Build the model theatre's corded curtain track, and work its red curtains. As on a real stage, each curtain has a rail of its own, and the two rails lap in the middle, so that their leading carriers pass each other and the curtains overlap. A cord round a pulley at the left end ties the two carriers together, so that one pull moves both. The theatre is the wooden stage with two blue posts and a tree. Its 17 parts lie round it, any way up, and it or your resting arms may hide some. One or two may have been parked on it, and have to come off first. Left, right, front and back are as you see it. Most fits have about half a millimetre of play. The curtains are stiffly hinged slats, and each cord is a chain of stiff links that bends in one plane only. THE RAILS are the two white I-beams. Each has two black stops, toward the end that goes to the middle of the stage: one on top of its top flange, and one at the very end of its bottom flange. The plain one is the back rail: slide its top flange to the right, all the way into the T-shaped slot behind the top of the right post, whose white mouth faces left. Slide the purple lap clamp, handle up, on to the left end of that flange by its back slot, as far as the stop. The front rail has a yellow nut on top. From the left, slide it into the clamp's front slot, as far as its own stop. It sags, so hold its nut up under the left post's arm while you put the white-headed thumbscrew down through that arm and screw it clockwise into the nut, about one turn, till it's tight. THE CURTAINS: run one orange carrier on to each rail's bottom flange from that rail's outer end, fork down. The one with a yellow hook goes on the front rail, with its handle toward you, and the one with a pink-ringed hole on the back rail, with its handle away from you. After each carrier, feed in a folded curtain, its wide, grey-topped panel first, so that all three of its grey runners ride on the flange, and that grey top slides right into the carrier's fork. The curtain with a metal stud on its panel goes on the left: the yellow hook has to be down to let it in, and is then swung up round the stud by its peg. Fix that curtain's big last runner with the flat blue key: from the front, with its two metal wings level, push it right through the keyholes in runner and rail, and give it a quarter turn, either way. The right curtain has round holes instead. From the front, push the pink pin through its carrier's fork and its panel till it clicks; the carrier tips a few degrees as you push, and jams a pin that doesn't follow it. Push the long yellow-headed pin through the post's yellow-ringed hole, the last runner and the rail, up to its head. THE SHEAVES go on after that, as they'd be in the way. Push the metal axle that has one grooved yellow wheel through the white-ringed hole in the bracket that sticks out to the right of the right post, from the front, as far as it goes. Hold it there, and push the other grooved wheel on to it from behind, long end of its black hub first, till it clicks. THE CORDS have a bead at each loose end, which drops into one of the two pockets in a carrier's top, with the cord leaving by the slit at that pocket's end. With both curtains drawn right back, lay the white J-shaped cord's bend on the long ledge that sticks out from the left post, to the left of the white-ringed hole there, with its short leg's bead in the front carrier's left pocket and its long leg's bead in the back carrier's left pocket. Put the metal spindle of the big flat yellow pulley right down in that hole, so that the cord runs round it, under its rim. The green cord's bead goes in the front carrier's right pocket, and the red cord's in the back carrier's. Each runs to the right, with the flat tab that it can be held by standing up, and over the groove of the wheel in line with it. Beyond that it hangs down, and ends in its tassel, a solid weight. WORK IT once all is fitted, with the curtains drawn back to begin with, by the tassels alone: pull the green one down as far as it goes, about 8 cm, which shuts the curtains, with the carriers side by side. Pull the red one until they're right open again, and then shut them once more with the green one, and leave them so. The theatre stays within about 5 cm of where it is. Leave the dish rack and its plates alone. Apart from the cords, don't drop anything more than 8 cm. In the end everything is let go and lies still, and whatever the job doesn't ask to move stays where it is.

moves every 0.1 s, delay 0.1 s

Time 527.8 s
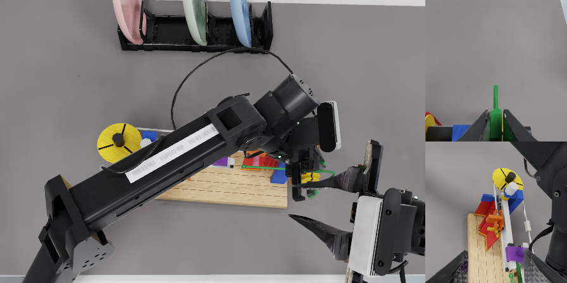C565 R530616285423554534514463592036 L554657311571570495492501400006

hold
hold
hold
L495501500500500501495
L489502499
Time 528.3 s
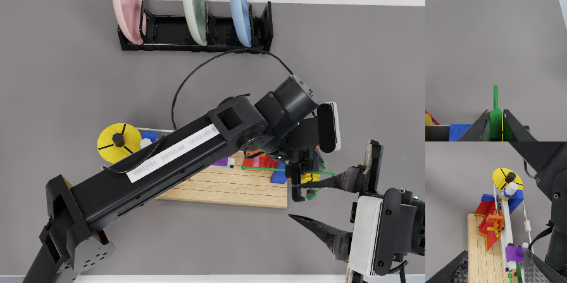C565 R530616285423554534514463592036 L554658311570571494492500400006

L485503500500500502495
L485499501
L485499501
L485499501
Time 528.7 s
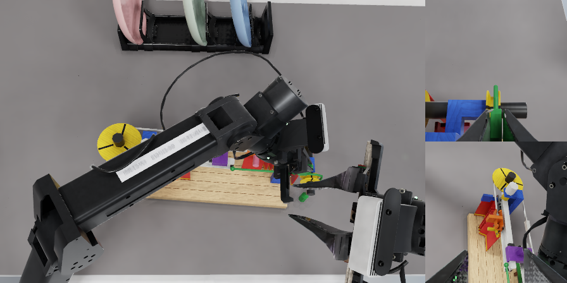C565 R530616285423554534514463592036 L549660311568573494493499400006

L483498501
L481498501
L480498501
L479498501
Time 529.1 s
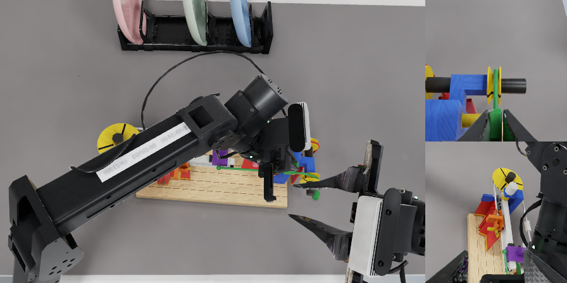C565 R530616285423554534514463592036 L542660311569572494493499400006

L479498501
L479498501
L487499500
L488499500
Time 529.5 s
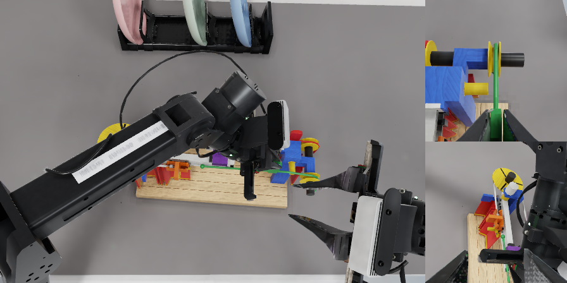C565 R530616285423554534514463592036 L535659312569572494493499400006

L487500500
L488499500
L490499500
L491500500
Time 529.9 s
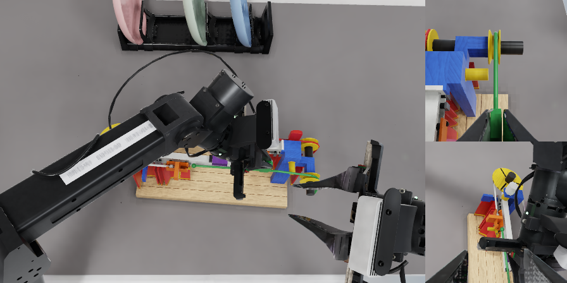C565 R530616285423554534514463592036 L531659312569572494493499400006

L491499500
L491499500
L491500500
L490501500
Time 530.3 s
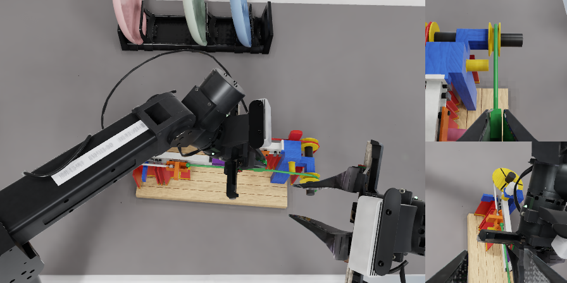C565 R530616285423554534514463592036 L528659312570572494492499400006

L493500500
L496499499
L498500499
L498500499
